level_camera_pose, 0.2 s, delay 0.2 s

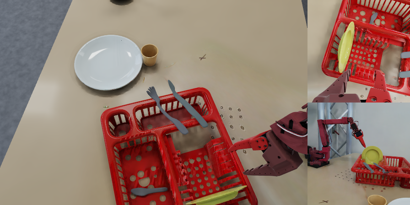R 163 433 96, -46 87 -18, -49 -8 87, 38. Camera 568, 0 89 45, 100 0 0
R541608274454587482451492587038

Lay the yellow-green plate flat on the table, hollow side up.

R537605268458589481460501592034
